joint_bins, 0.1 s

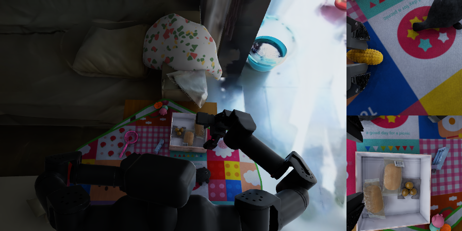R joints -37 -50 51 -110 4 47 66, 419 -174 124, 3 36 -93, 100 -7 0, 82. L joints -47 39 -99 -123 -25 53 -50, 261 29 29, 8 -25 -97, -82 53 -21, 23. Camera -39 -16 1307, 44 -1 -90, 1 -100 1

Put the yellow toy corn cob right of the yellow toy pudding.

128 128 128 128 128 128 128 254 129 128 128 129 128 128 129 0
